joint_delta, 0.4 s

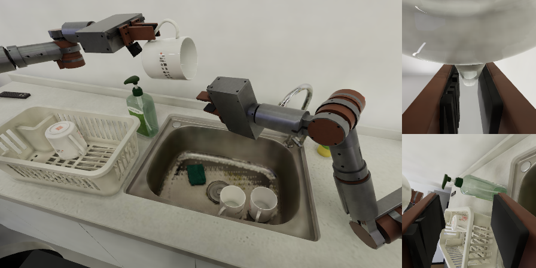R joints -41 95 60 -107 27 73 76, 567 116 257, 51 82 -27, 18 -40 -90, 35. L joints -19 24 18 -93 -17 -58 99, 576 248 416, -9 -99 10, 100 -8 6, 12. Torso joints 436. Base. Head 15 42. Camera 148 22 536, 71 19 -68, 25 -97 0

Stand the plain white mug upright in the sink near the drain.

R484521535454459460628501 L500500500500500500500488 E500500
